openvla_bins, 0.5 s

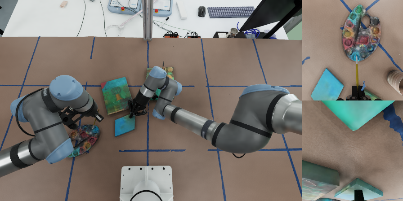R -114 91 819, -50 76 42, 77 61 -20, 0. L -271 76 701, -6 37 93, -76 -62 20, 5. Camera 829, 2 -34 -94

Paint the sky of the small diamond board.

128 128 128 128 128 128 1 128 128 128 128 128 128 0
